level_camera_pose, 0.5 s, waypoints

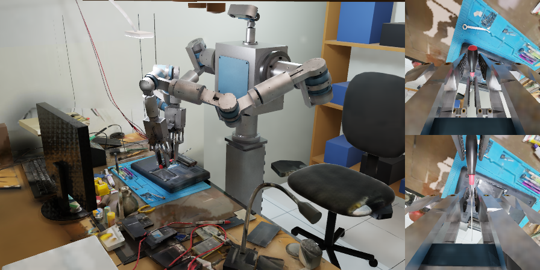R -124 633 1467, -5 99 -9, -88 -1 47, 12. L -160 636 1400, 12 97 22, -88 0 47, 26. Camera 773, 0 34 94, 100 0 0
R469658617495599491412499547012 L460659600512597522412500547026

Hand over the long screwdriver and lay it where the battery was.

R469652617495600492412499547039 L460659600512597522411500546010
